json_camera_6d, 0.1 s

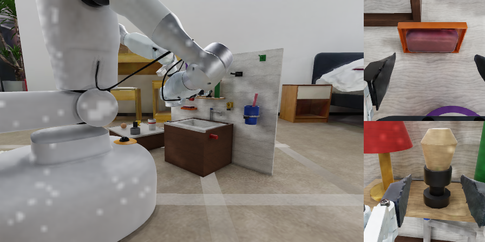R 139 -164 1091, 64 -14 76, 77 11 -63, 50. L 17 -138 1236, 39 77 51, -69 -12 72, 81. Camera 448, 0 -98 -18
{"right": {"position": [0.139, -0.164, 1.091], "rotation": [-0.007, -0.983, -0.182, 0.769, 0.111, -0.629], "gripper": 0.050}, "left": {"position": [0.017, -0.138, 1.236], "rotation": [-0.612, 0.629, -0.479, -0.687, -0.123, 0.716], "gripper": 0.081}}

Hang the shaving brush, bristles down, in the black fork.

{"right": {"position": [0.145, -0.166, 1.096], "rotation": [-0.006, -0.983, -0.185, 0.768, 0.114, -0.630], "gripper": 0.051}, "left": {"position": [0.017, -0.138, 1.236], "rotation": [-0.612, 0.629, -0.479, -0.687, -0.123, 0.716], "gripper": 0.081}}
